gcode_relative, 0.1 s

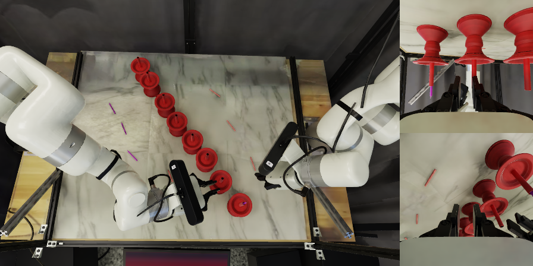R -177 -248 148, 13 47 -87, -80 58 19, 19. L -218 -97 119, 33 -85 -41, 93 36 0, 18. Camera -341 -27 947, 35 -3 -94, 1 -100 3

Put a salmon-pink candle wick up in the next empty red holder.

T1 G91 G1 X14.3 Y-0.1 Z-7.7 A-4.4 B3.7 C-6.5 S19.4
T2 G91 G1 X4.8 Y-3.6 Z-1.5 A0.3 B0.3 C0.1 S19.3
